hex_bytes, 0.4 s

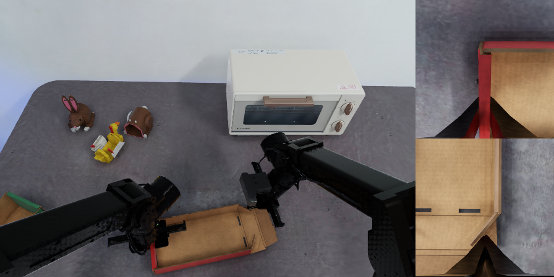R 117 702 323, -40 91 -8, -21 -1 98, 0. L -129 712 227, 0 100 2, 98 0 20, 8. Camera 739, 1 79 62, 100 -1 0

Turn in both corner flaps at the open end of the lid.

8687066B97F08DA81AFFF800800800800800800FFF
